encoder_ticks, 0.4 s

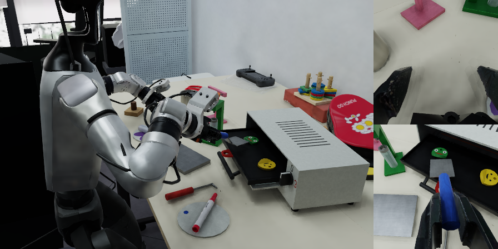R joints -34 -61 21 -42 100 45 -50, 301 -87 131, 76 35 -54, 42 -91 0, 15. L joints -5 52 15 8 -21 26 -53, 305 293 32, 69 -43 -58, -53 -84 -1, 83. Camera -17 -776 510, 30 85 -42, 94 -33 0
1665,1359,2289,1566,3180,2558,1481,15,1988,2640,2213,2144,1813,2346,1442,83

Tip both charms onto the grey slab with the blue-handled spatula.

1661,1400,2318,1572,3148,2558,1455,0,1988,2640,2213,2144,1813,2346,1442,83
